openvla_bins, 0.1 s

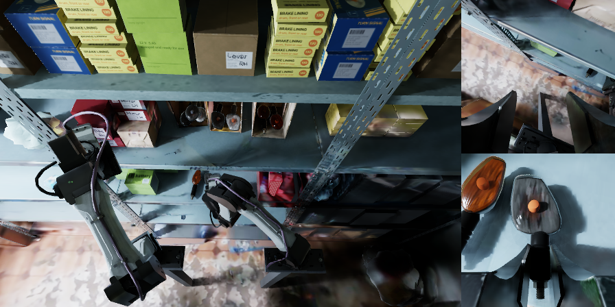R -81 178 1212, -20 -54 82, 98 -18 11, 22. L -386 47 763, -29 -20 94, 92 -33 21, 59. Camera 1143, 1 -54 -84

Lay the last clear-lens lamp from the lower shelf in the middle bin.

129 124 120 127 129 128 0 128 128 128 128 128 128 174
